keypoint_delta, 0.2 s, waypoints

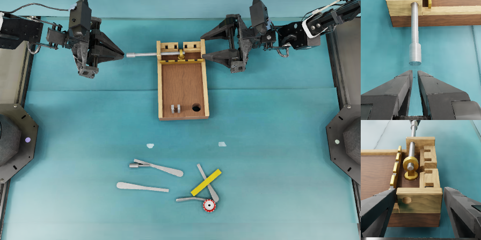R 66 634 392, -99 14 -4, -4 1 100, 45. L -165 636 370, 82 57 2, 4 -1 -100, 4. Camera 685, 0 96 28, 100 0 0

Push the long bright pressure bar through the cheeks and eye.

R500498501499503545503502455 L501502499500499507500499498
